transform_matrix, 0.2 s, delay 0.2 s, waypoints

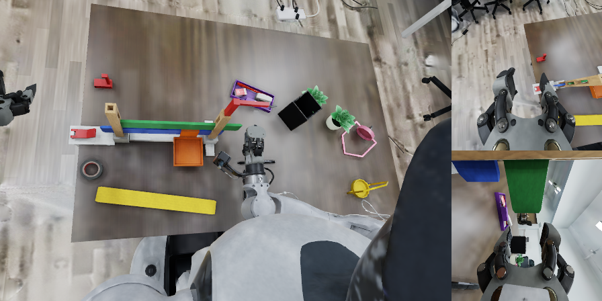R 394 -91 130, 100 0 -2, 2 0 100, 62. L 434 490 270, 82 -16 -56, -19 -98 0, 47. Camera 141 208 875, 24 -26 -94, -6 -96 26
right matrix: -0.003 0.016 1.000 0.394 1.000 0.003 0.002 -0.091 -0.003 1.000 -0.016 0.130; gripper: 0.062
left matrix: 0.548 -0.187 0.816 0.434 -0.102 -0.982 -0.156 0.490 0.830 0.002 -0.557 0.270; gripper: 0.047

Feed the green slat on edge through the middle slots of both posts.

right matrix: 0.002 0.003 1.000 0.415 1.000 0.007 -0.002 -0.094 -0.007 1.000 -0.003 0.132; gripper: 0.021
left matrix: 0.549 -0.185 0.815 0.434 -0.102 -0.983 -0.155 0.490 0.830 0.002 -0.558 0.270
